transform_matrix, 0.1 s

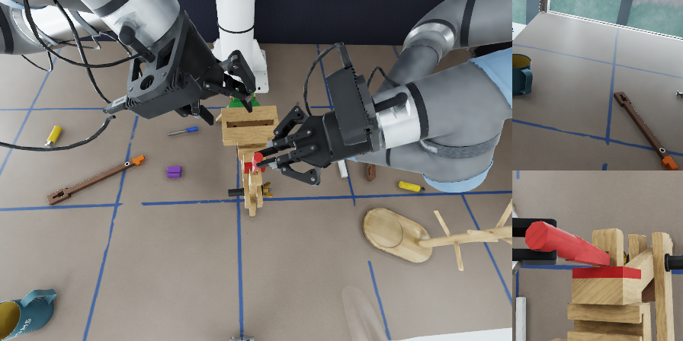R 546 -12 383, 0 44 -90, -1 -90 -44, 78. L 635 44 373, 0 -84 -55, -98 -10 16, 15. Camera 807 5 703, -41 7 -91, 6 100 5
right matrix: 1.000 -0.008 0.000 0.546 -0.007 -0.899 0.437 -0.012 -0.003 -0.437 -0.899 0.383; gripper: 0.078
left matrix: 0.193 -0.981 -0.005 0.635 -0.540 -0.102 -0.835 0.044 0.819 0.163 -0.550 0.373; gripper: 0.015

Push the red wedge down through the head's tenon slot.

left matrix: 0.197 -0.980 -0.004 0.636 -0.541 -0.105 -0.835 0.046 0.818 0.166 -0.551 0.370; gripper: 0.000
